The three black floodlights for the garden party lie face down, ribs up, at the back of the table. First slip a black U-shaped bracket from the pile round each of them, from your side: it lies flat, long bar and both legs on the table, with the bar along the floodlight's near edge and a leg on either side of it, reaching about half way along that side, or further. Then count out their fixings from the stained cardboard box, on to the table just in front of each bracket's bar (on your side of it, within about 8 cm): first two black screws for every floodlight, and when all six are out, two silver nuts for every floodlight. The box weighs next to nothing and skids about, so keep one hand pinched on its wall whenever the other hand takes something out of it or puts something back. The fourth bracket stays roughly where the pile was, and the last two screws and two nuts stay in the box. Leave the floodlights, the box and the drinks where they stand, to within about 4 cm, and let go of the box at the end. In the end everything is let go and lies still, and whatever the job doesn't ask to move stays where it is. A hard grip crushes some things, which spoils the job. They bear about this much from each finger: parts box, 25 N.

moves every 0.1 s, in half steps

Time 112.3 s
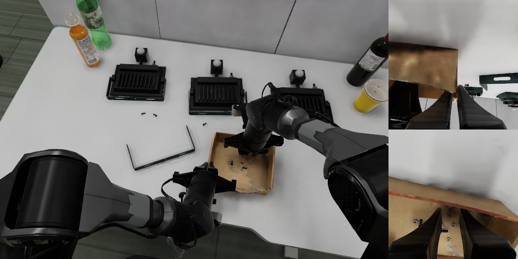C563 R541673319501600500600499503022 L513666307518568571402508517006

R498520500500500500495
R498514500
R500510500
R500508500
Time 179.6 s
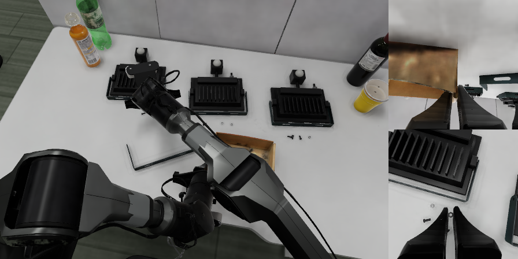C563 R475666358488585551597499524006 L513666307518569571402508517006

R498490502
R498496500
hold
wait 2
R516494489496502499500
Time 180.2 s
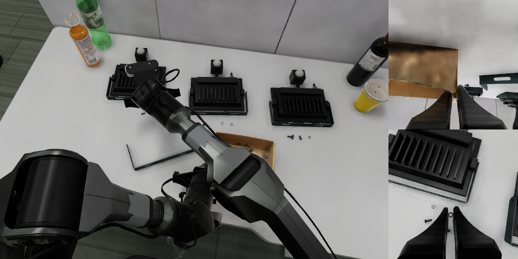C563 R474665359487585552597500524006 L513666307518569571402508517006

R531490478491502497500
R565478454481500495500
R592470438475500494500
R617462426468500494500
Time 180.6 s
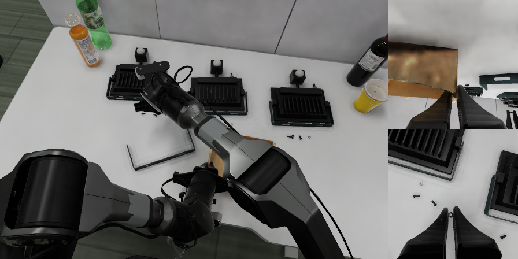C563 R486660349491591541597499524006 L513666307518569571402508517006

R628458420466500494500
R631460413464500492500
R633464407461500489500
R631486407461500489500
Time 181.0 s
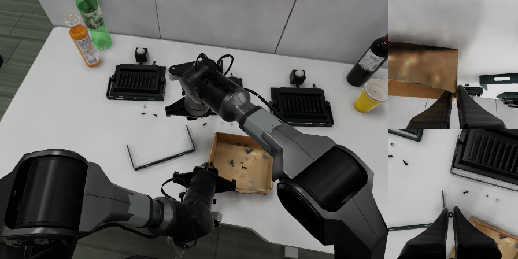C563 R507650336495597523597500524006 L513666307518569571402508517006

R629506407461500489500
R610558421466500490500
R591598433470500491500
R562620452479500494500
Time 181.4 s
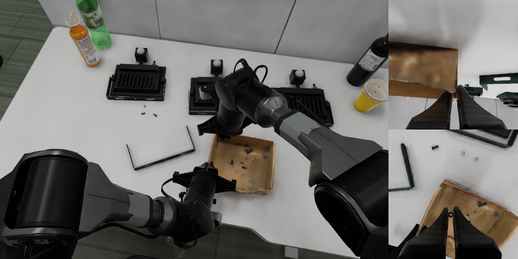C563 R525658323500600505597499524006 L513666307518569571402508517006

R539620468487500498500
R518598487494500499500
R509580492
R505552495
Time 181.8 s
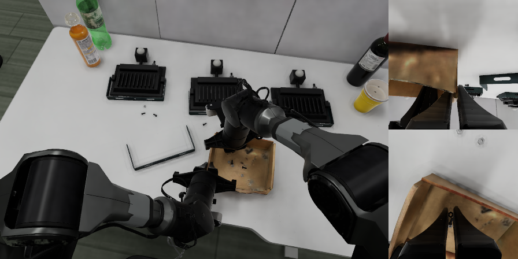C563 R528671321500600502597499525006 L513666307518569571402508517006

R505536495
R505526495
R505522495
R505522493
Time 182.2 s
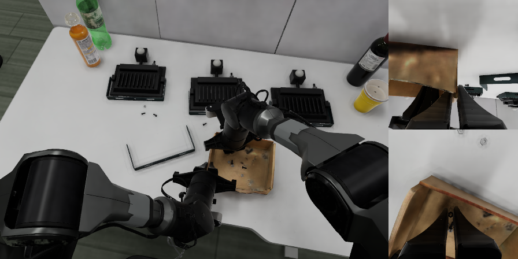C563 R528672321500600502597499525006 L513666307518569571402508517006

R507520493
R507520493
R507520493
R505516493
R504510497
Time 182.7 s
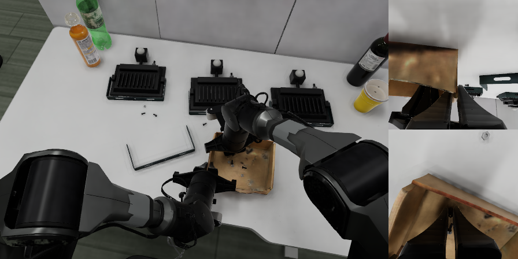C563 R529675320501600501597499525006 L513666307518569571402508517006

R502504500
hold
hold
hold
R500500500500500500514
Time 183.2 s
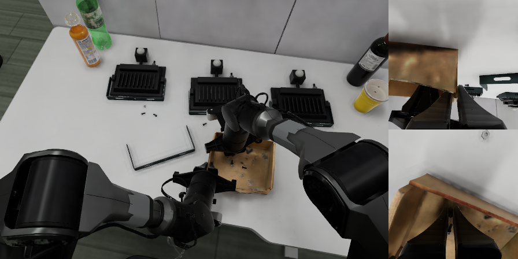C563 R529675320501600501597499524008 L513666307518569571402508517006

R500500500500500500509
R500496500
R500492500
R496468501500500500521
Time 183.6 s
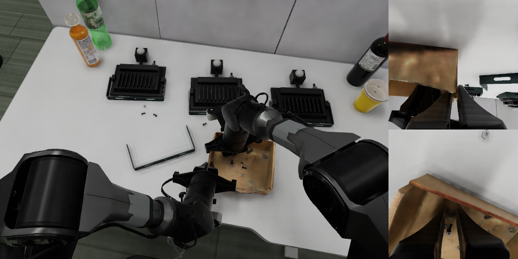C563 R529675320501600501597499524020 L513666307518569571402508517006

R494444503500500502521
R480400514507498503510
R465366523511496506500
R434370540520494509500
